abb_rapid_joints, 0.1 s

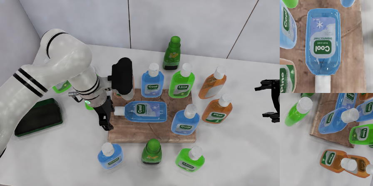R joints 37 71 -85 -121 -108 -106 124, 351 -227 285, 40 16 -90, 85 30 43, 57. L joints -50 -97 105 72 122 94 -131, 364 155 117, 1 -14 -99, -100 -3 -1, 50. Camera 102 55 764, 48 2 -88, 4 -100 0
T_ROB_R: MoveAbsJ [36.9,70.9,-84.8,-121.4,-107.6,-106.3,124.3], vmax, fine, tool0;
T_ROB_R: g_MoveTo 56.9;
T_ROB_L: MoveAbsJ [-49.7,-97.0,105.1,71.6,121.9,93.5,-131.2], vmax, fine, tool0;
T_ROB_L: g_MoveTo 50.2;

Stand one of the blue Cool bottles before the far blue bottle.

T_ROB_R: g_MoveTo 55.5;
T_ROB_L: MoveAbsJ [-52.4,-97.5,105.3,68.6,122.5,92.4,-130.9], vmax, fine, tool0;
T_ROB_L: g_MoveTo 49.6;
